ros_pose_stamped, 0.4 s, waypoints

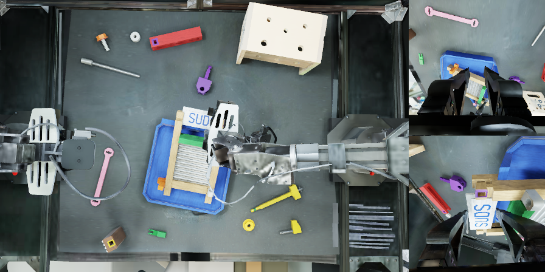R 68 -27 123, 40 19 -89, -91 17 -37, 48. L -6 250 250, 0 -25 -97, 100 0 1, 20. Camera -4 -1 859, 5 -2 -100, 1 -100 2
right_pose: {position: {x: 0.0682, y: -0.0272, z: 0.1235}, orientation: {x: -0.641, y: 0.732, z: -0.062, w: 0.221}}
right_gripper: {position: 0.0475}
left_pose: {position: {x: -0.0056, y: 0.2498, z: 0.2495}, orientation: {x: 0.702, y: 0.700, z: -0.088, w: 0.092}}
left_gripper: {position: 0.0204}

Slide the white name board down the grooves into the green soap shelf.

right_pose: {position: {x: 0.0670, y: -0.0270, z: 0.1229}, orientation: {x: -0.642, y: 0.732, z: -0.062, w: 0.221}}
right_gripper: {position: 0.0080}
left_pose: {position: {x: -0.0055, y: 0.2499, z: 0.2494}, orientation: {x: 0.702, y: 0.700, z: -0.088, w: 0.092}}
left_gripper: {position: 0.0199}
